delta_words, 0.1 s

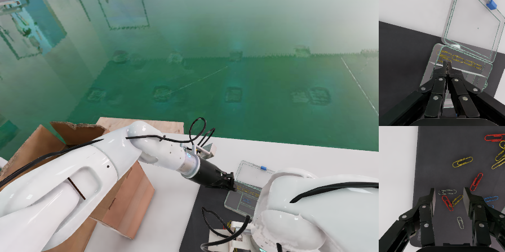R 91 668 71, -1 100 -1, 16 1 99, 40. L 78 677 275, 57 82 4, 82 -57 -3, 0. Camera 713, -9 76 65, 99 12 0

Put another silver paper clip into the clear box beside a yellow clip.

R right 5 near 3 tipnear 1 ccw 6 open 1 L left 2 down 4 near 3 tipleft 1
